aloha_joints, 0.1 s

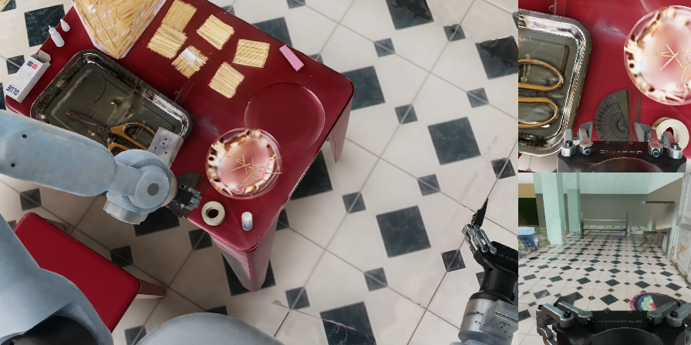R joints -73 82 33 116 6 -25 -6, 547 -221 158, 96 11 -24, 12 -99 2, 103. L joints 118 25 -42 -126 -133 4 -40, 302 313 11, 21 2 -98, 11 -99 1, 60. Camera 122 26 1210, 23 14 -96, 52 -85 0
[2.063, 0.428, -0.734, -2.197, -2.326, 0.075, -0.692, 0.58, -1.279, 1.429, 0.571, 2.026, 0.110, -0.430, -0.106, 1.00]

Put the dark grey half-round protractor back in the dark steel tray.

[2.071, 0.440, -0.742, -2.195, -2.334, 0.070, -0.699, 0.37, -1.279, 1.429, 0.571, 2.026, 0.110, -0.430, -0.106, 1.00]
